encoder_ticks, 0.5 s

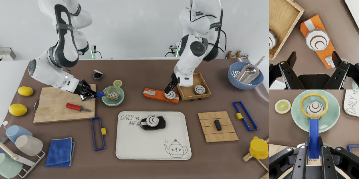R joints 24 6 -22 -126 45 117 -124, 500 -245 91, -13 59 -80, 98 21 -1, 20. L joints -59 0 33 -130 -13 127 -60, 458 193 75, -11 -15 -98, 72 -70 2, 85. Camera 1044 -44 891, -58 3 -81, 3 100 1
2322,2117,1797,617,2560,3379,632,20,1379,2051,2422,574,1905,3491,1365,85

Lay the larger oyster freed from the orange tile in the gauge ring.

2313,2118,1803,615,2574,3380,620,0,1394,2133,2424,613,1840,3488,1417,84
